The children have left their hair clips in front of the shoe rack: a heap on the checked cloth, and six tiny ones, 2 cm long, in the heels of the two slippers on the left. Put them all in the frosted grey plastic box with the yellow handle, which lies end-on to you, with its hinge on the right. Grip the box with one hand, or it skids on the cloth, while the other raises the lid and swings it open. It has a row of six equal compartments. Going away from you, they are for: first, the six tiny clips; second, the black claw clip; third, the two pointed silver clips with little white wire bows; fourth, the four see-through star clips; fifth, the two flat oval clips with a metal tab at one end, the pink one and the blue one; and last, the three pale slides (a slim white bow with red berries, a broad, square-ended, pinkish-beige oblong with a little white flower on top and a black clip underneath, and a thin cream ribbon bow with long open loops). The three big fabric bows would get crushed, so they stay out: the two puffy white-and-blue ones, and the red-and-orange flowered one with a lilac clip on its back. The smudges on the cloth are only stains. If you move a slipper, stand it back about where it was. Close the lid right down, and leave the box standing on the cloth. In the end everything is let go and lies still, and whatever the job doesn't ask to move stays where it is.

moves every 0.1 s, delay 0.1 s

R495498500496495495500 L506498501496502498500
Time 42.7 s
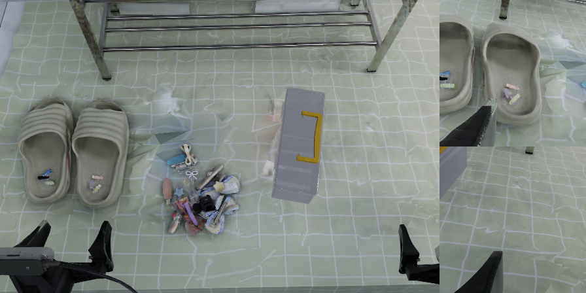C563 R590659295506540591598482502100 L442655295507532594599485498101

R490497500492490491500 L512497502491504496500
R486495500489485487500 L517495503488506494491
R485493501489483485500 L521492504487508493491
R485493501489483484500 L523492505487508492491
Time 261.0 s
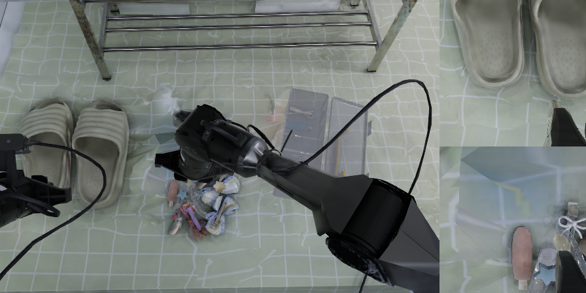C563 R487679324491599506599510493017 L428650309499586551600499503020

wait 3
R500502503
R500504505
R501506507
R502508508
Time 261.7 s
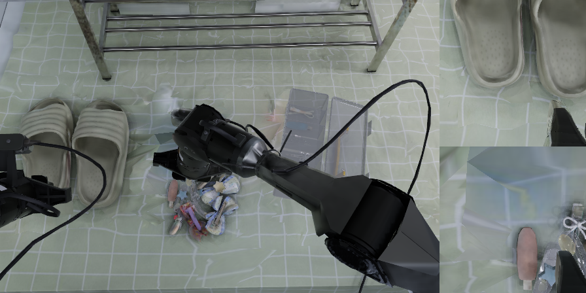C563 R486678325490599507599510493017 L428650309499586551600499503020

R502508508
R503508509
R503508510
R503508510499500499500
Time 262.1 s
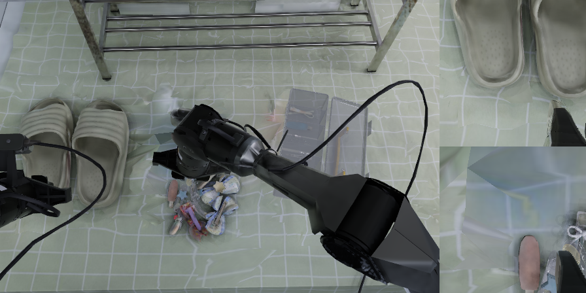C563 R486680326490599507599510493017 L428650309499586551600499503020

R503508510
R503508509
R505509508
R505509507
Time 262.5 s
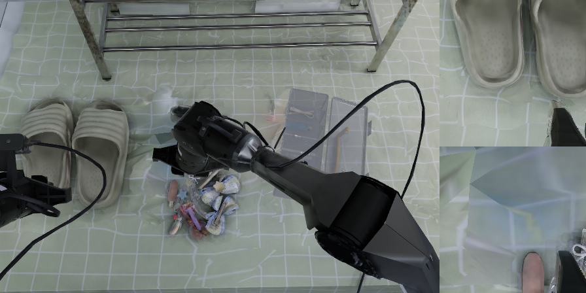C563 R485682329490599508599511493017 L428650309499586551600499503020

R505509507
R505509508
R505507506
R505508504
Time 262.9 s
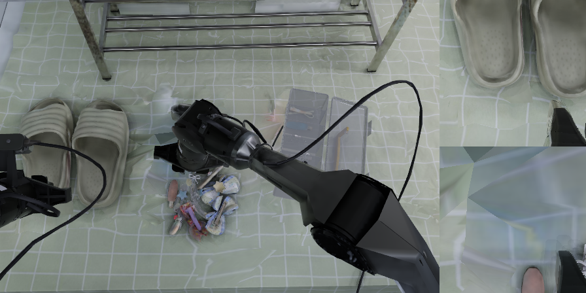C563 R485684331490599508599511493017 L428650309499586551600499503020

R505509501498500498500
R504510500498500498500
R504510500
R504508501
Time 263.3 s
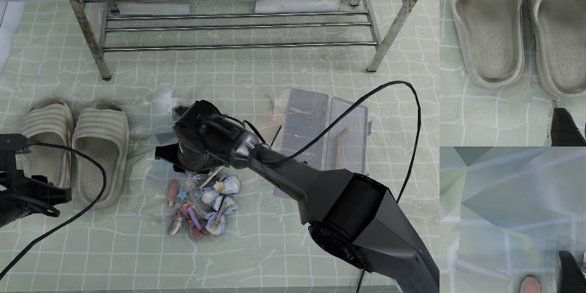C563 R486686332491599507599509493017 L428650309499586551600499503020

R503507501
R503507501
R504508501
R504508501
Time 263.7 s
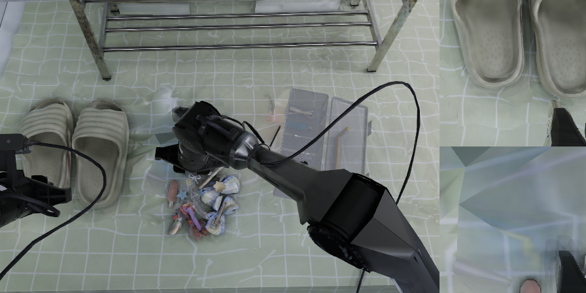C563 R485687332491599507599510493017 L428650309499586551600499503020

R504508500
R505509500
R505508500
R505508499
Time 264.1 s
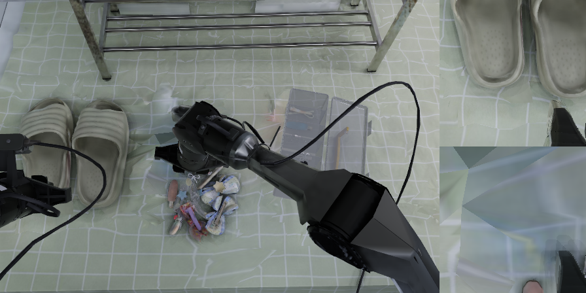C563 R485687332490599508599510493018 L428650309499586551600499503020

R505508499
R505508499
R500500500500500500500
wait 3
R501499501
R501497502499500499500
R503497503498500499500
R506498503
R506500501
R504501500
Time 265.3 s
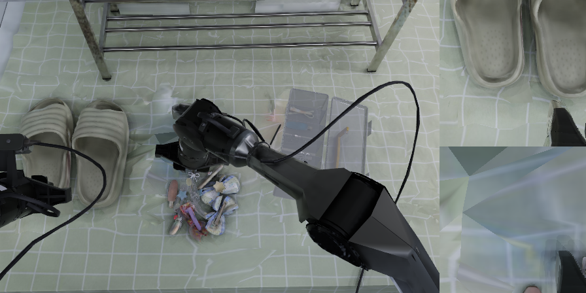C563 R485687333490599507599510493018 L428650309499586551600499503020

R502502498498500498500
R501502497
R501501497
R500500497
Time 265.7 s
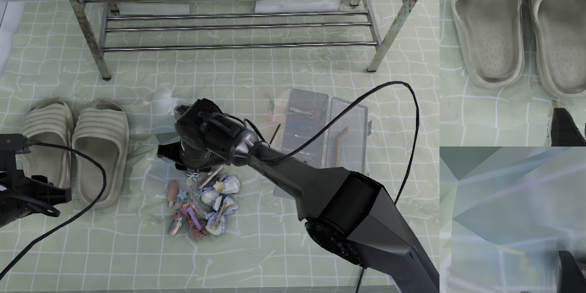C563 R486688334492599506599509492018 L428650309499586551600499503020

R500500496
R500501495
R501501495
R501501495
R502501496
R502501496
R502501496
R501501496
R502501496
R502501497
R501501497
hold
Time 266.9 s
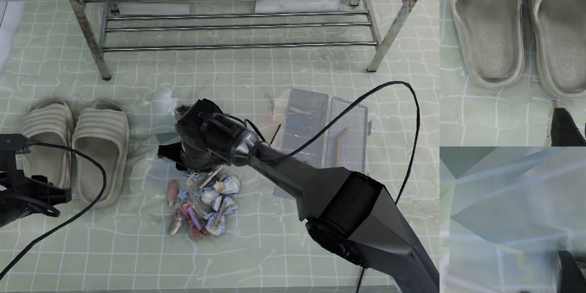C563 R487688333492599506599509492018 L428650309499586551600499503020

R500500499499500500495
R500500499500500500495
R500500499500500500493
R499500500500500500494
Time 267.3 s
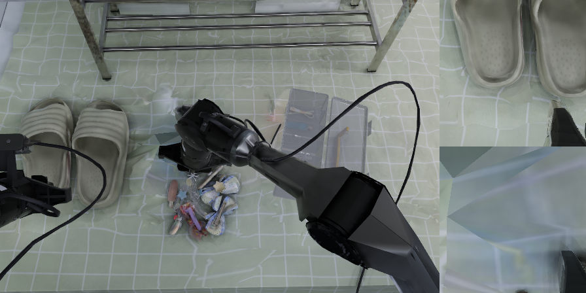C563 R487689333492600506599508492013 L428650309499586551600499503020

R499500500500500500495
R498500500500500500495
R498500501500500500495
R498500501500500500495
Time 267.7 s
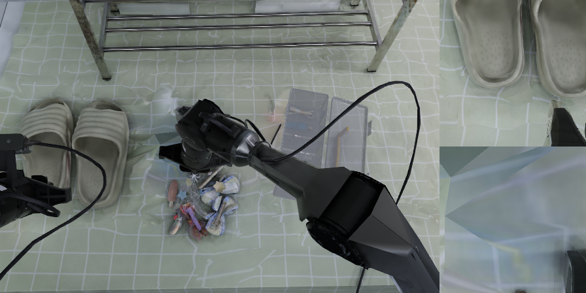C563 R487689333493600506599508492007 L428650309499586551600499503020

R499500501500500500495
R499500500501500501506
R499499509
R501498517502500502500
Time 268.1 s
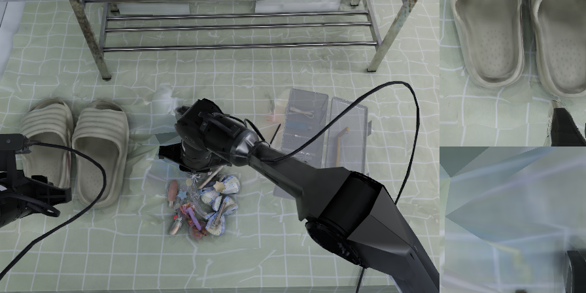C563 R487689333493600505599508492007 L428650309499586551600499503020

R501492519502500503500
R503485518502500503500
R504472514504500504500
R503460510506500505500
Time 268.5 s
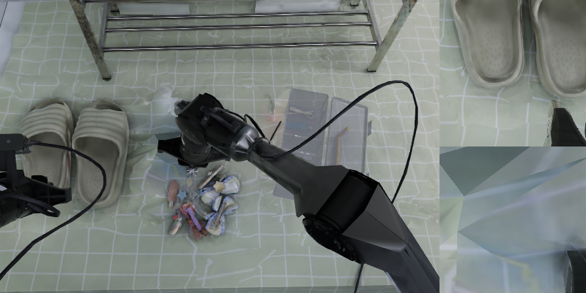C563 R486688336490599506599510492007 L428650309499586551600499503020

R504450507507497506500
R506444507508495507500
R515447507508488505500
R524452507508483503500
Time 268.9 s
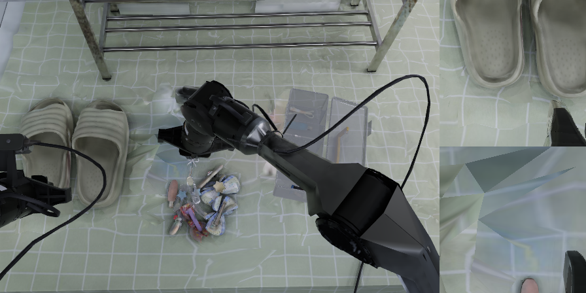C563 R487677337486598511599515496007 L428650309499586551600499503020

R528461508508478501500
R529466509508476501500
R527473508507474502500
R526477508507474502500
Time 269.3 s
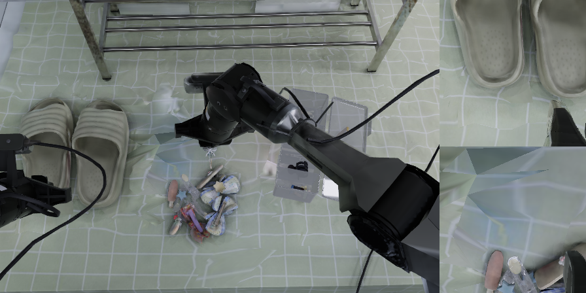C563 R496667338483598511597514520007 L428650309499586551600499503020

R524481507507474503500
R523483507508474504500
R522485507508474505500
R522486507509474505500
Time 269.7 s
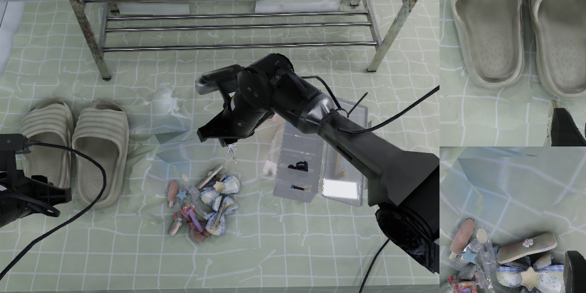C563 R504665338479598507587515547007 L428650309499586551600499503020

R522487507510475505500
R523489507510475506500
R524489507511475506500
R525489507512475507500
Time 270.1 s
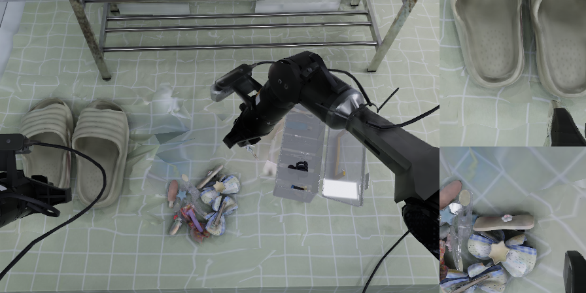C563 R511665339473596505569516570007 L428650309499586551600499503020

R528489508513476507500
R530490508513476507500
R532490508513478506500
R530490507512481505500
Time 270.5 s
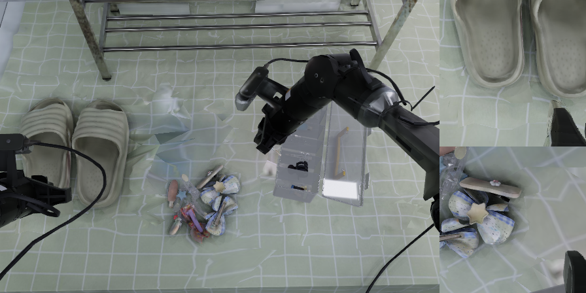C563 R521665339465594504547514587007 L428650309499586551600499503020

R525490507511485505500
R521490506510488504500
R518490505508491504500
R515490505507493503500
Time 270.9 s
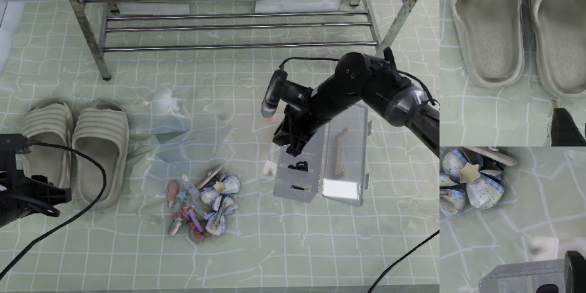C563 R529665340460592503530510595007 L428650309499586551600499503020

R513490505507495503500
R511490504506496503500
R511490503505496503500
R511490504505496502500
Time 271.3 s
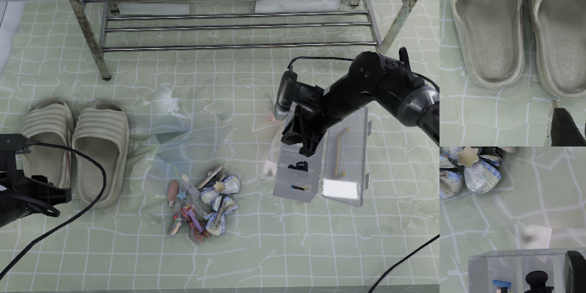C563 R532665340458591504524507597007 L428650309499586551600499503020

R511491503505496502500
R508491502504497502500
R505490501503499502500
R503490501503500501500
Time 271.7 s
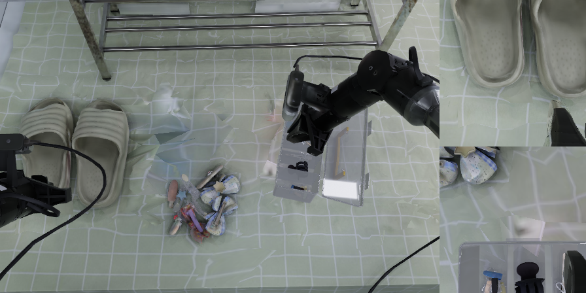C563 R535665341457590505520505598007 L428650309499586551600499503020

R502490500
R502490500
R502491501
R502493501
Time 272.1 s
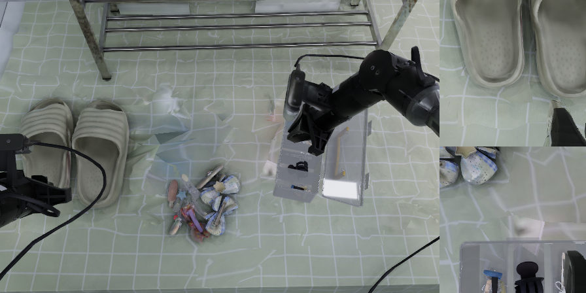C563 R535664341456590505520504598007 L428650309499586551600499503020

R502496501
R502498501
hold
hold
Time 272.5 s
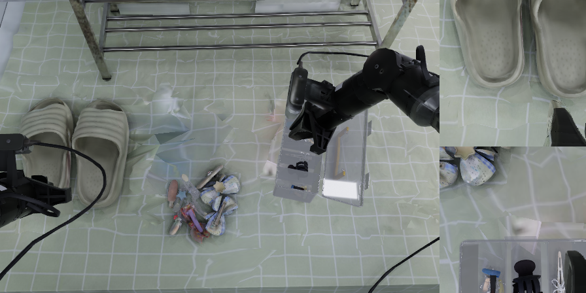C563 R535663341456590507521503598006 L428650309499586551600499503020

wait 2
R502509499
R505518498
R505525499
R503528502
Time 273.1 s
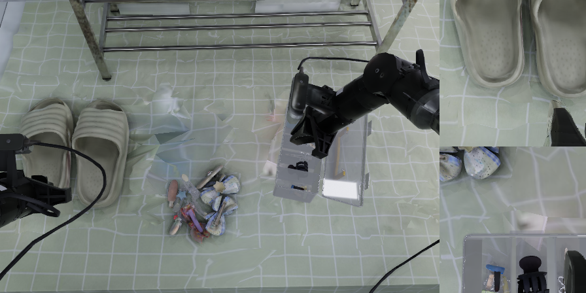C563 R536666340456590505520504598006 L428650309499586551600499503020

R501530504
R501533504
R500526504
R499518504
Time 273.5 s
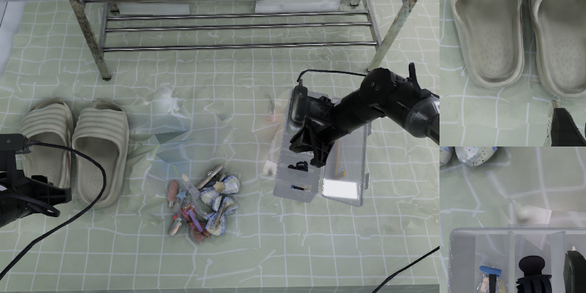C563 R537674340455589506520503598006 L428650309499586551600499503020

R499511503
R499507502
R499506502500500500514
R499506502500500500506
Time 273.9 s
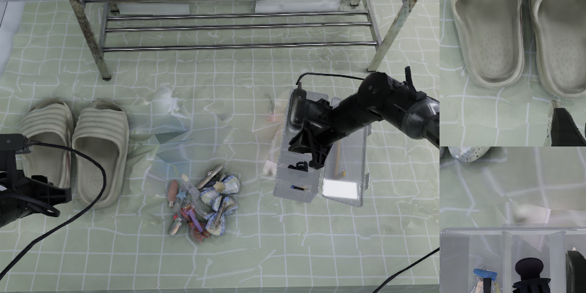C563 R537676340455589507520503598008 L428650309499586551600499503020

R499506502
R500506501
R500503500
hold
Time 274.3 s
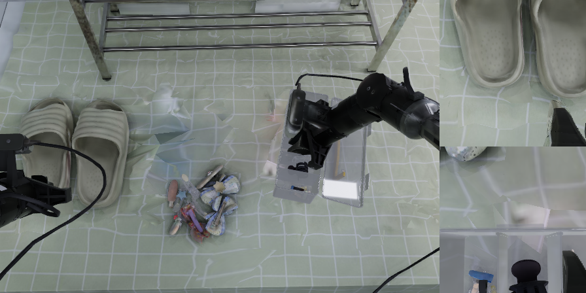C563 R537677340455589507520503598013 L428650309499586551600499503020

hold
R506488499
R512476497
R502473496496504498500
R489474493492507496500
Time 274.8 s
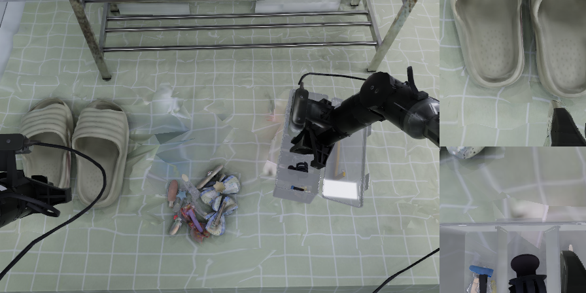C563 R538675340455589506521503598013 L428650309499586551600499503020

R475482492490511493500
R464488488489512491500
R460494487489513490505
R461498487489515489505
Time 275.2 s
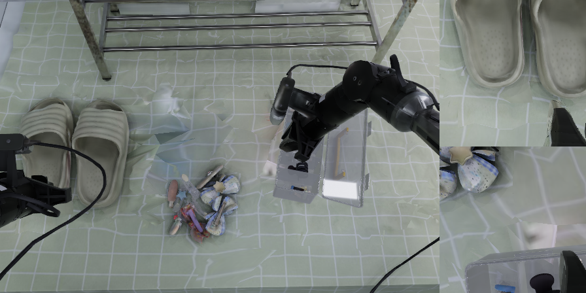C563 R530670339462592503532510594013 L428650309499586551600499503020

R462498486491516489505
R463497486493518490500
R463496486496518490500
R463496486497519491500
